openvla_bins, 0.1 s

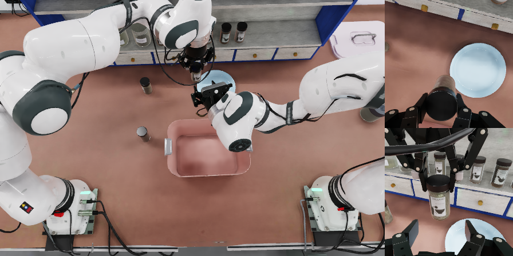R 46 -169 971, -28 -64 72, 95 -30 10, 72. L 14 -240 964, 1 33 94, 96 -26 8, 45. Camera 1045, -1 -35 -94

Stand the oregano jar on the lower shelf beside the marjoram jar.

128 128 128 128 128 128 206 128 128 128 128 128 128 12
